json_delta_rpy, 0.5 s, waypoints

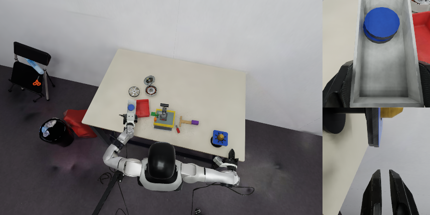R 175 -435 94, 98 -18 -9, 9 -2 100, 12. L 382 233 83, 90 11 -41, 7 -99 -13, 60. Camera -149 8 1193, 48 1 -88, 6 -100 2

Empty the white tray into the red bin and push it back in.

{"right": {"grip": 0.15}, "left": {"position": {"x": 4.3, "y": 4.6, "z": 4.7}, "rotation": {"roll": 10.5, "pitch": 3.7, "yaw": -2.8}, "grip": 0.22}}
